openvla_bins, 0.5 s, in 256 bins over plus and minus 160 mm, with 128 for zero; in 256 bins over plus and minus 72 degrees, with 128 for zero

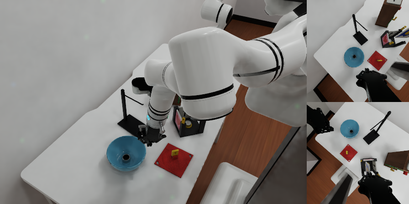R 164 -21 900, -9 77 63, -20 -63 75, 5. L -14 137 754, -15 61 78, 97 -5 23, 3. Camera 799, 1 -73 -68

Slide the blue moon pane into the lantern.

127 150 139 131 126 125 0 128 128 128 128 128 128 14
